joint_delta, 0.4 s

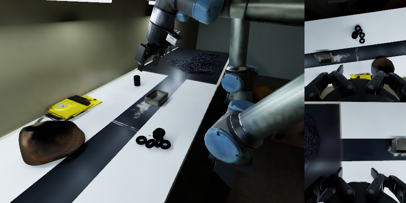R joints 69 -79 93 -104 -90 -20, 570 -342 232, 0 0 -100, 1 100 0, 88. L joints 75 -122 119 -107 -85 -6, 380 318 330, 34 0 -94, 13 99 4, 87. Camera 67 858 536, 41 -76 -50, -88 -47 0

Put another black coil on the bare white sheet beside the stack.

R500500500500500500501 L567633649400452715500
